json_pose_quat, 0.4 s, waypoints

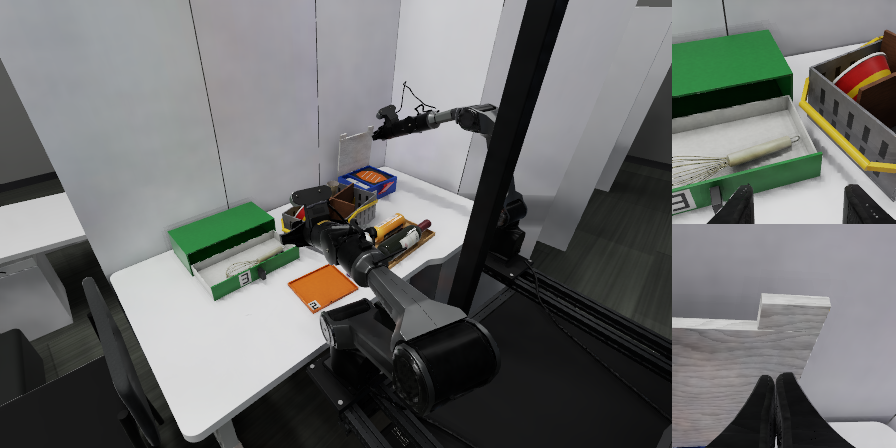R 600 -393 228, 91 -12 -40, -7 -99 16, 0. L 217 241 245, 87 -26 -41, -29 -96 0, 34. Camera -306 599 662, 64 -55 -54, -65 -76 0
{"right": {"position": [0.600, -0.393, 0.228], "rotation": [0.084, 0.836, 0.015, 0.542], "gripper": 0.000}, "left": {"position": [0.217, 0.241, 0.245], "rotation": [0.077, 0.832, -0.122, 0.535], "gripper": 0.034}}

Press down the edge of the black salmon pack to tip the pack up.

{"right": {"position": [0.598, -0.389, 0.188], "rotation": [0.136, 0.871, 0.167, 0.441]}, "left": {"rotation": [0.077, 0.832, -0.122, 0.536], "gripper": 0.035}}
